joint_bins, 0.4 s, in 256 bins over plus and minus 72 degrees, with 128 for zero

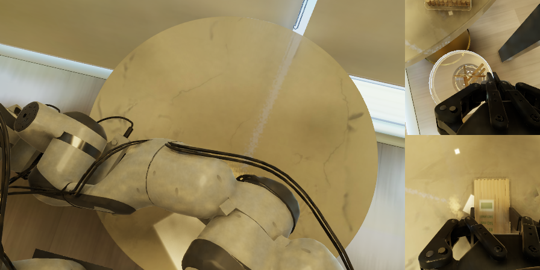R joints 47 60 28 -69 -30 98 6, 292 260 14, -8 -40 -91, -95 31 -5, 60. L joints 22 22 9 -148 -37 143 -7, 284 449 -33, -14 -43 -89, -96 29 0, 5. Camera 116 -9 1099, 31 8 -95, 24 -97 0

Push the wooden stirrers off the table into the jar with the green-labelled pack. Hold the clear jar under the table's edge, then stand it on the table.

128 127 128 127 128 127 128 60 128 128 128 128 128 128 128 1
